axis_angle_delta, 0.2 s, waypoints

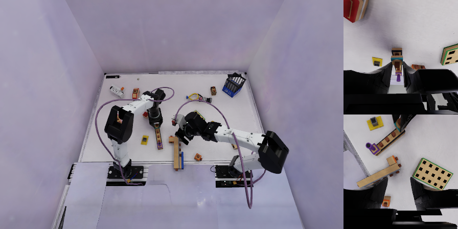R 193 -21 97, 31 62 -72, 89 -45 0, 69. L 278 139 49, 0 1 -100, 21 -98 -1, 30. Camera -178 27 953, 51 1 -86, 0 -100 -2

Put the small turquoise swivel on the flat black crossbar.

right gripper: 7.0
left position: -0.2 0.0 0.0; rotation: -0.87 0.49 -0.12 0.4; gripper: 0.0
